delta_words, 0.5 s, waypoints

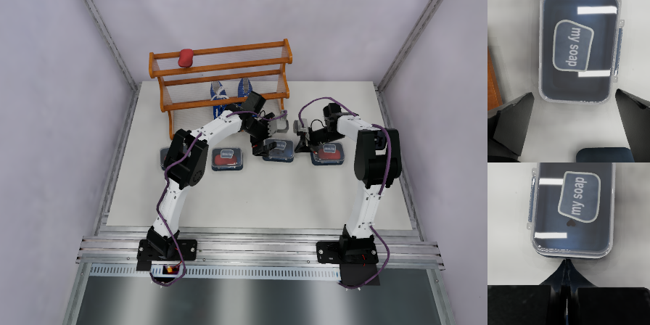R 199 927 545, -81 59 2, 2 0 100, 0. L 80 905 560, 66 75 1, 1 1 -100, 94. Camera 960, -1 88 47, 100 1 0

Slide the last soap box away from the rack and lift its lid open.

R left 1 down 3 near 3 tipnear 1 L right 4 down 6 near 11 tipnear 2 cw 2
